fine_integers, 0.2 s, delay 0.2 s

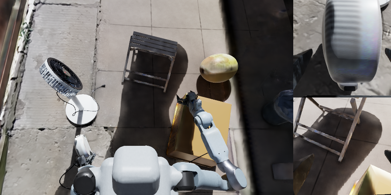R 547 -331 388, 79 22 -57, 27 -96 1, 101. L 167 366 175, 72 30 -63, 41 -91 2, 100. Camera 11 5 1749, 34 -6 -94, -2 -100 5
54671,-33145,38805,-26573,-3772,-13989,10140,16661,36591,17496,-26387,-5756,-12700,10041

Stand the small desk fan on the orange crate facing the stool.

54672,-33145,38805,-26573,-3772,-13989,10140,18707,37350,15560,-26197,-5737,-13031,9734
